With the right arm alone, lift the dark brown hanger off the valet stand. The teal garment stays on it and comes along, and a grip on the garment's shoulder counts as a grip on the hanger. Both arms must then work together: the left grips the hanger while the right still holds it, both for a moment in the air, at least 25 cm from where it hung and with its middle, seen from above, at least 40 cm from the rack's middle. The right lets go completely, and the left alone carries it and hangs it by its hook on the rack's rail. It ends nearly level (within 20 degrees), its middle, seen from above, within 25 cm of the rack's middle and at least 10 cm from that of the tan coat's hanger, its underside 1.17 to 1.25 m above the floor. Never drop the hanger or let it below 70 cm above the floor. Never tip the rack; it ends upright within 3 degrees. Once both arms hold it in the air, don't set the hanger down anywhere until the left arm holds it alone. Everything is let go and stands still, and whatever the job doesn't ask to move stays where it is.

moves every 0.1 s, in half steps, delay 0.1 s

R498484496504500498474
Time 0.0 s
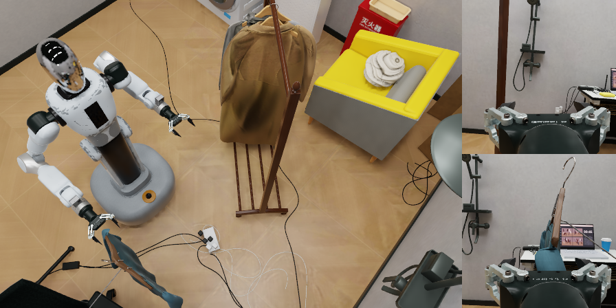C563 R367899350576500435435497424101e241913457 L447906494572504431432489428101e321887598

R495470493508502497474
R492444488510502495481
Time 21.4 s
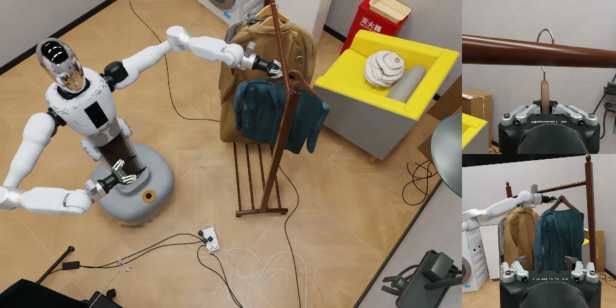C563 R404843421573509567566511426070e261854381 L576814513594513467468490406012e434832586

L500494497
L498496499
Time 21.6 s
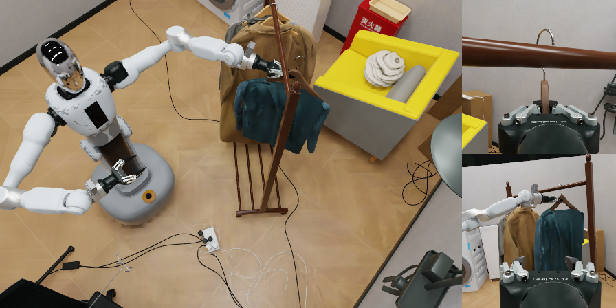C563 R404843421573509567566511426070e261854381 L576813513594513467468490406012e434831586

L498494499
L498494499
L498496499
L498496499
L498496499
L498496499
L498496499
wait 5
L485494505
L469490510
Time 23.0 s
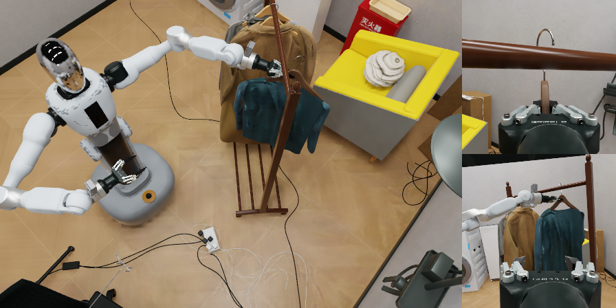C563 R404843421573509567566511426070e261854381 L575813513594512467468490406012e433832587

L454490516
L448494513
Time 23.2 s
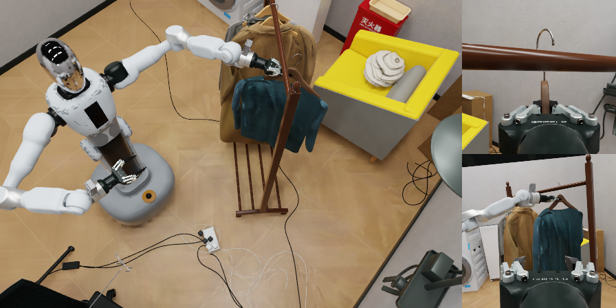C563 R404843421573509567566511426070e261854381 L572812515594512467468490406012e432833589

L451500510
L457504507
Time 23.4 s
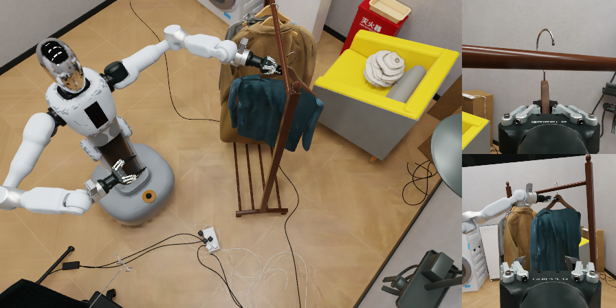C563 R404843421573509567566511426070e261854381 L567812517594512467468489406012e429835593

L473504500
L480510501
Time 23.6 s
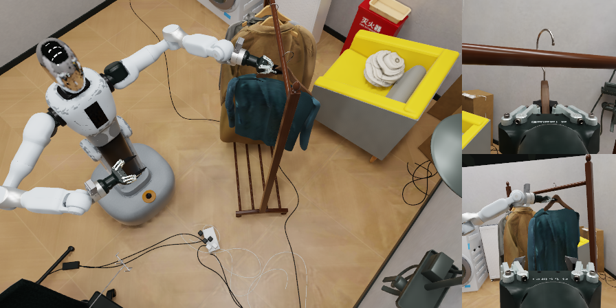C563 R404843421573509567566511426070e261854381 L564812518594512467468490406012e428837595

L482514503
L488514505
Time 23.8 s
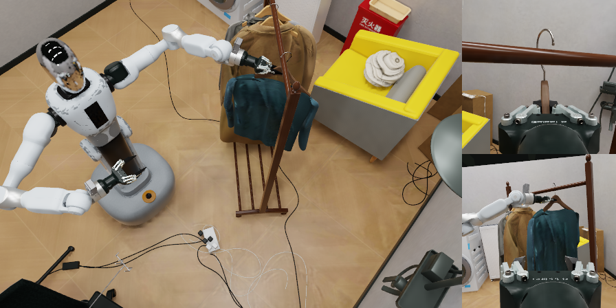C563 R404843421573509567566511426070e261854381 L562813518594512467468490406012e426838596

L493514499
L494516498
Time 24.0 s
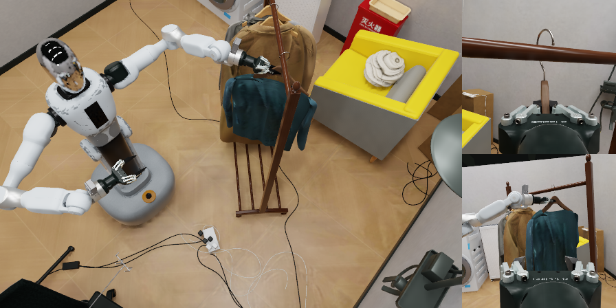C563 R404843421573509567566511426070e261854381 L561814519594512467468490406012e425839597

L496522502
L497514500
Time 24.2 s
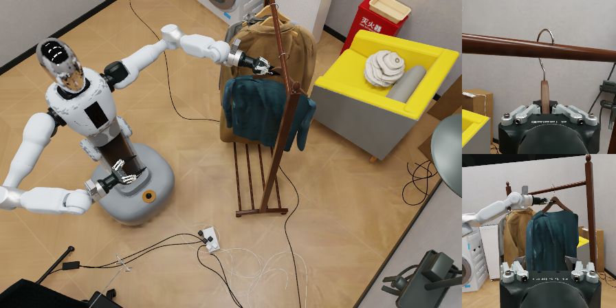C563 R404843421573509567566511426070e261854381 L560815519594512467468490406012e425840598

L501514498
L501514498
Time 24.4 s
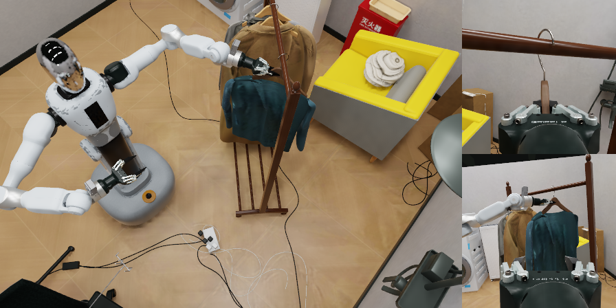C563 R404843421573509567566511426070e261854381 L560816519594512467468490406012e424840598

L501520498
L501516498
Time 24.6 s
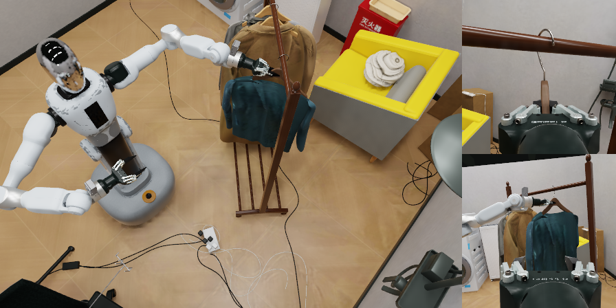C563 R404843421573509567566511426070e261854381 L560818519594512467468490406012e424840598

L501508498
hold
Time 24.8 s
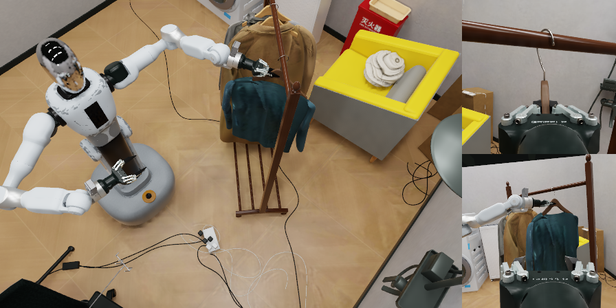C563 R404843421573509567566511426070e261854381 L560819519593512467468490406012e424840599

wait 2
L500502500500498500540
L500500500500498500540
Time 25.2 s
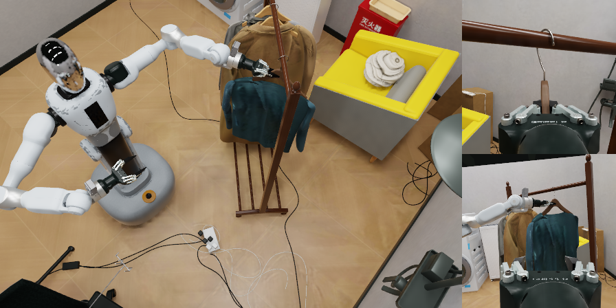C563 R404843421573509567566511426070e261854381 L560819519593512467468490406012e424840599

L496500499500500500540
L494500500502500501535
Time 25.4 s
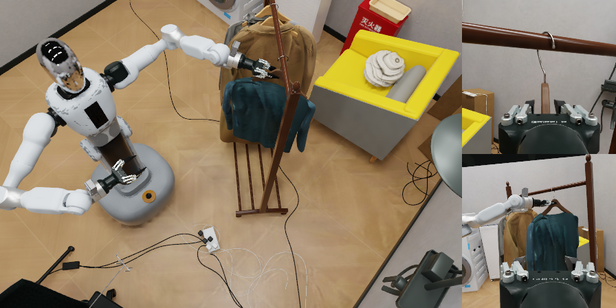C563 R404843421573509567566511426070e261854381 L560818519594512468469490406035e424840599

L482486505502500501521
L469472510500500503512
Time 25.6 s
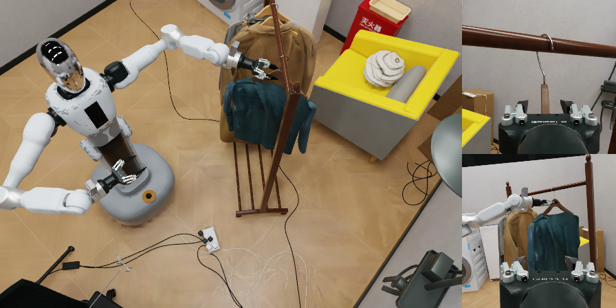C563 R404843421573509567566511426070e261854381 L559817519594511468469490406062e424841599

L454450516
L444440518
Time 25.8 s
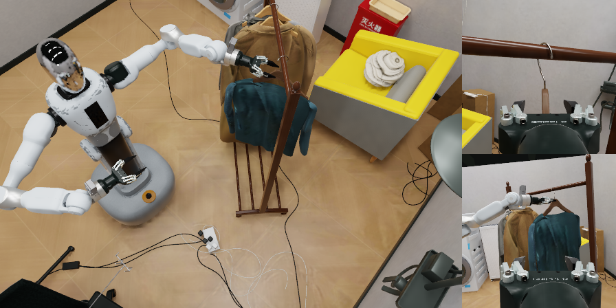C563 R404843421573509567566511426070e261854381 L555813521594512468469489406069e423841600

L439432518
L439434518
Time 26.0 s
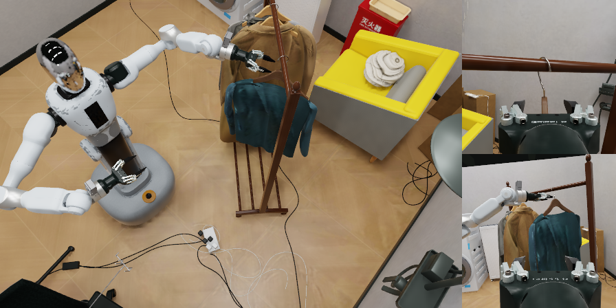C563 R404843421573509567566511426070e261854381 L550806523594512468469489406069e422843601

L464462508
L489490501
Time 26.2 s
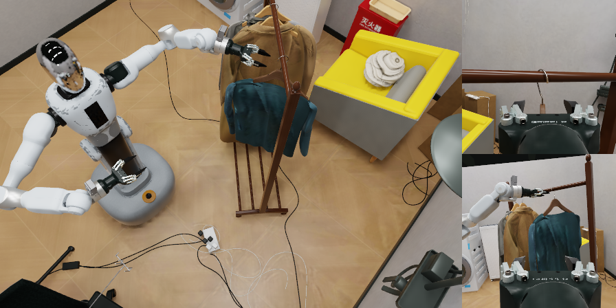C563 R404843421573509567566511426070e261854381 L545800525594512468469489406069e421843601

L500512497
L501512498
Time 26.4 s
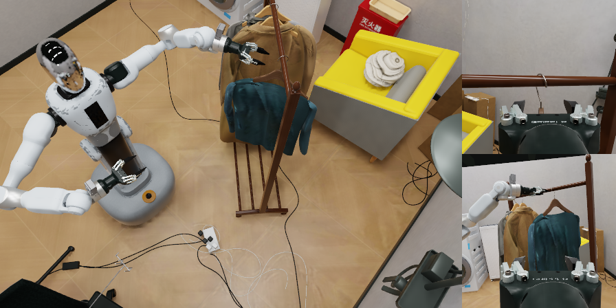C563 R404843421573509567566511426070e261854381 L544798525594511467469489406069e421843601

L501512498
L501512498
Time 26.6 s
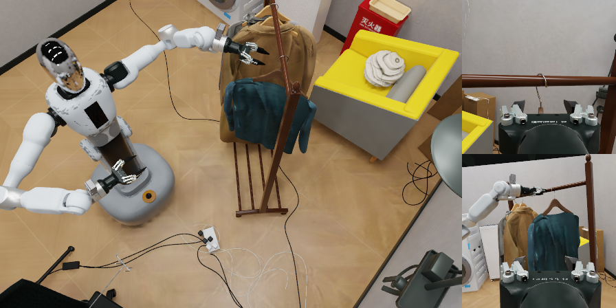C563 R404843421573509567566511426070e261854381 L544798525594511468469489406069e421843601

L501512498
L501512498
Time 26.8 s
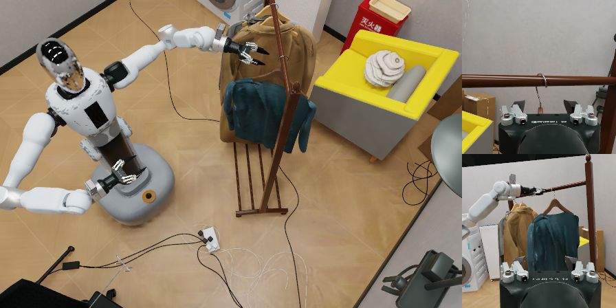C563 R404843421573509567566511426070e261854381 L544798525594511467469489406069e421843601

L501508498
L500506500
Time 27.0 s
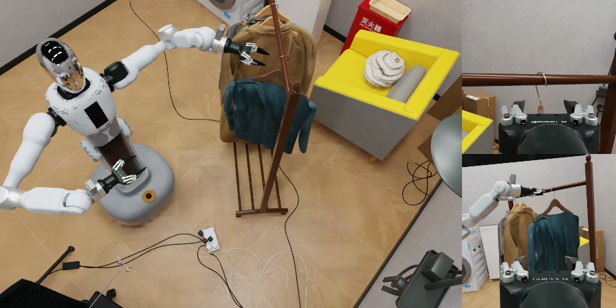C563 R404843421573509567566511426070e261854381 L544799525594512467469489406069e421843601

hold
hold
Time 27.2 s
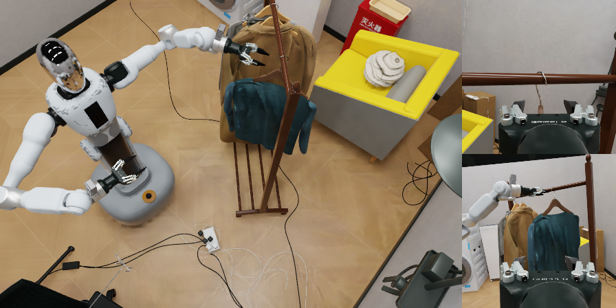C563 R404843421573509567566511426070e261854381 L544799525594512467469489406069e421843601

hold
hold
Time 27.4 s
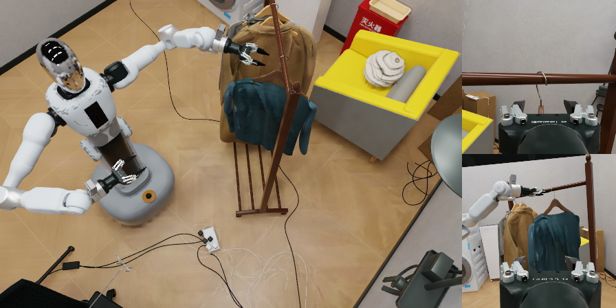C563 R404843421573509567566511426070e261854381 L544799525594512467469489406069e421843601

hold
hold
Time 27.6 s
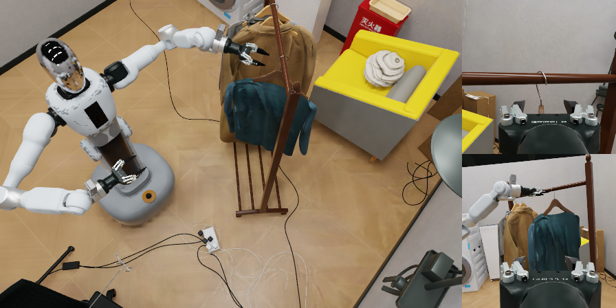C563 R404843421573509567566511426070e261854381 L544799525594512467469489406069e421843601

hold
hold
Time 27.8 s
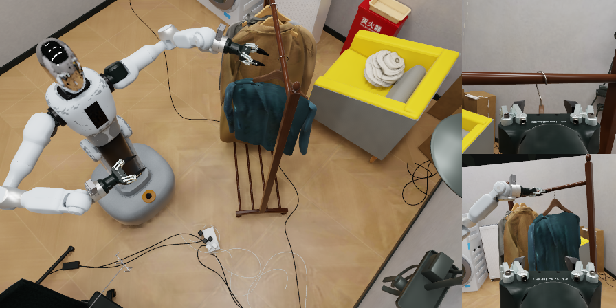C563 R404843421573509567566511426070e261854381 L544799525594512467469489406069e421843601

hold
hold
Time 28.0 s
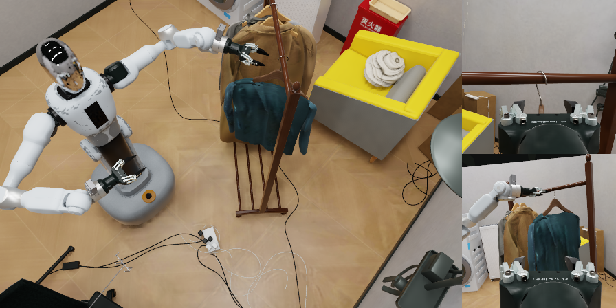C563 R404843421573509567566511426070e261854381 L544799525594512467469489406069e421843601

hold
hold
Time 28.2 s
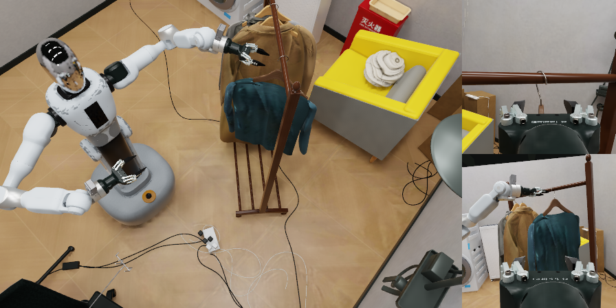C563 R404843421573509567566511426070e261854381 L544799525594512467469489406069e421843601

done
